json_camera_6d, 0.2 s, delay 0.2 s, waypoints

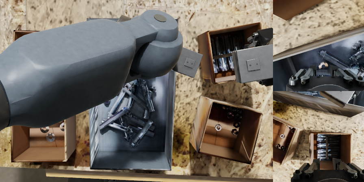R 215 -62 667, 0 -7 100, -18 -98 -7, 28. L 20 -88 817, -1 -7 100, -35 94 6, 29. Camera 836, 0 7 -100
{"right": {"position": [0.215, -0.062, 0.667], "rotation": [-0.984, 0.179, 0.013, -0.179, -0.981, -0.070], "gripper": 0.028}, "left": {"position": [0.020, -0.088, 0.817], "rotation": [0.937, 0.348, 0.032, -0.349, 0.935, 0.062], "gripper": 0.029}}

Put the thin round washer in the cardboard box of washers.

{"right": {"position": [0.215, -0.062, 0.667], "rotation": [-0.984, 0.179, 0.014, -0.180, -0.981, -0.073], "gripper": 0.028}, "left": {"position": [0.020, -0.089, 0.819], "rotation": [0.934, 0.356, 0.024, -0.357, 0.932, 0.063], "gripper": 0.000}}
